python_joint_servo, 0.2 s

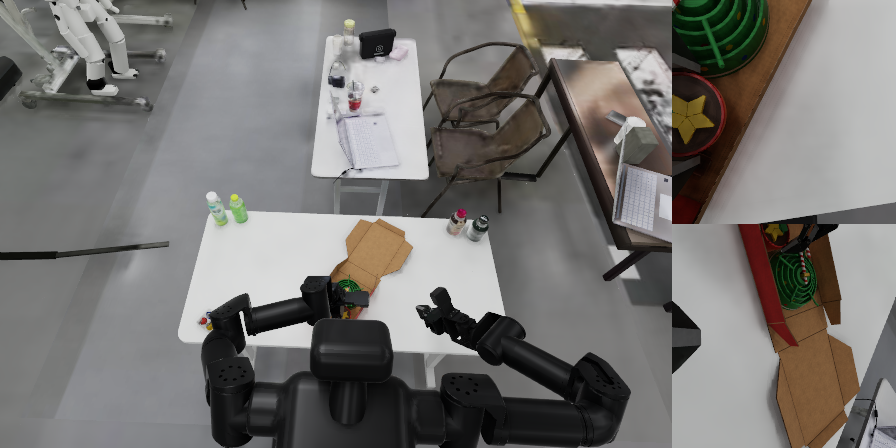R joints -52 -91 89 -130 -68 16 -5, 361 -255 157, 54 45 -71, 64 -77 0, 0. L joints -46 25 -78 -101 -2 63 -52, 378 3 39, -1 -27 -96, -100 8 -1, 62. Camera -103 28 1376, 55 1 -84, 3 -100 1
right.servo_j([-0.906, -1.583, 1.549, -2.266, -1.180, 0.276, -0.084])
right.gripper.move(0.000)
left.servo_j([-0.796, 0.438, -1.370, -1.771, -0.043, 1.095, -0.912])
left.gripper.move(0.062)

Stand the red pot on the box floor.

left.servo_j([-0.796, 0.435, -1.375, -1.759, -0.042, 1.081, -0.918])
left.gripper.move(0.077)
